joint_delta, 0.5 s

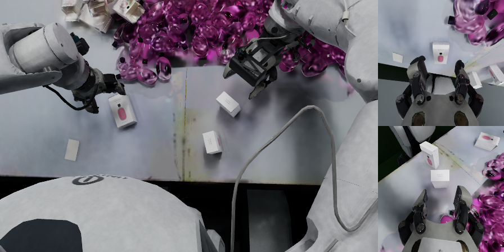R joints 0 -63 -46 -56 -100 -42 -79, 330 -148 82, -61 56 -56, 67 74 0, 67. L joints -8 -49 33 -104 -80 55 -10, 313 176 82, -14 -6 -99, 41 -91 0, 67. Camera 154 -194 854, 11 21 -97, 2 -98 -21

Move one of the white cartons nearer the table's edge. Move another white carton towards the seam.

R450488515494522511564492 L527440570533489416531495
